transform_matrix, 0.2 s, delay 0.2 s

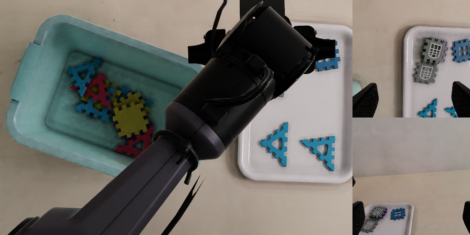R 188 -281 225, 99 11 -12, 9 -99 -12, 100. L 386 -37 153, 21 -20 -96, 4 -98 21, 75. Camera 264 103 729, 5 -6 -100, 3 -100 7
right matrix: 0.129 0.093 0.987 0.188 -0.104 -0.989 0.106 -0.281 0.986 -0.116 -0.118 0.225; gripper: 0.100
left matrix: 0.977 0.043 0.209 0.386 0.085 -0.976 -0.200 -0.037 0.195 0.214 -0.957 0.153; gripper: 0.075

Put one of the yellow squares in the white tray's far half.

right matrix: 0.128 0.092 0.987 0.188 -0.103 -0.989 0.106 -0.282 0.986 -0.115 -0.117 0.225
left matrix: 0.959 0.219 0.182 0.360 0.239 -0.966 -0.101 0.025 0.154 0.141 -0.978 0.162; gripper: 0.076
